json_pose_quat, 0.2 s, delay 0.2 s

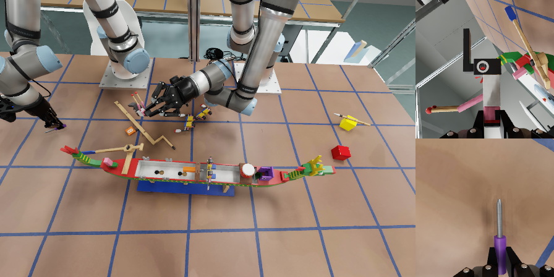R 375 -582 32, 1 -1 -100, -87 -49 0, 13. L 454 -136 248, 60 -80 -8, 41 40 -82, 18. Camera 816 17 706, -50 7 -86, 2 100 6
{"right": {"position": [0.375, -0.582, 0.032], "rotation": [0.002, 0.864, -0.503, 0.004], "gripper": 0.013}, "left": {"position": [0.454, -0.136, 0.248], "rotation": [0.395, -0.015, 0.736, -0.550], "gripper": 0.018}}

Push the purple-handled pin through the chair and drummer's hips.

{"right": {"position": [0.374, -0.583, 0.041], "gripper": 0.000}, "left": {"gripper": 0.000}}
